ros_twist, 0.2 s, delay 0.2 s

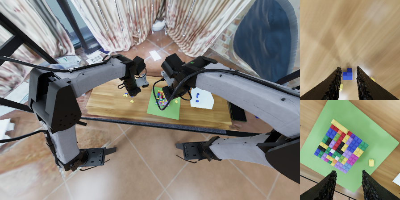R 278 -150 100, 16 5 -99, 34 -94 1, 39. L 341 56 25, 0 0 -100, -88 -48 0, 25. Camera 60 -23 555, 40 -4 -92, -5 -100 2

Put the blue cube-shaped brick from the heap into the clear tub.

right_twist: {linear: {x: 0.000, y: 0.000, z: 0.000}, angular: {x: 0.00, y: 0.00, z: 0.00}}
right_gripper: {position: 0.040}
left_twist: {linear: {x: 0.000, y: 0.003, z: -0.031}, angular: {x: 0.00, y: 0.00, z: 0.00}}
left_gripper: {position: 0.025}
